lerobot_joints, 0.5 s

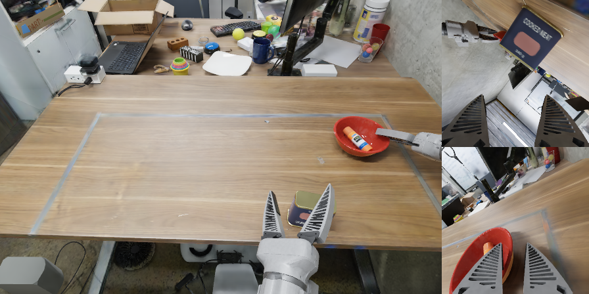R joints -29 -32 -8 -80 63 -45 -1, 747 -250 47, 79 35 -51, 7 -87 -49, 46. L joints 81 48 34 -128 130 34 -18, 455 93 158, 95 -29 5, 26 76 -59, 118. Camera 145 244 632, 68 2 -73, 2 -100 -1
{"right_j1.pos": -28.6, "right_j2.pos": -32.3, "right_j3.pos": -7.5, "right_j4.pos": -79.9, "right_j5.pos": 63.5, "right_j6.pos": -45.0, "right_j7.pos": -1.3, "right_grip.pos": 38, "left_j1.pos": 80.6, "left_j2.pos": 48.2, "left_j3.pos": 33.7, "left_j4.pos": -128.1, "left_j5.pos": 130.4, "left_j6.pos": 34.0, "left_j7.pos": -18.1, "left_grip.pos": 98}

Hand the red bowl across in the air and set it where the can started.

{"right_j1.pos": -28.1, "right_j2.pos": -31.9, "right_j3.pos": -8.1, "right_j4.pos": -79.5, "right_j5.pos": 63.1, "right_j6.pos": -44.3, "right_j7.pos": -1.4, "right_grip.pos": 0, "left_j1.pos": 79.2, "left_j2.pos": 45.5, "left_j3.pos": 24.3, "left_j4.pos": -141.5, "left_j5.pos": 78.6, "left_j6.pos": 29.4, "left_j7.pos": -12.8, "left_grip.pos": 92}
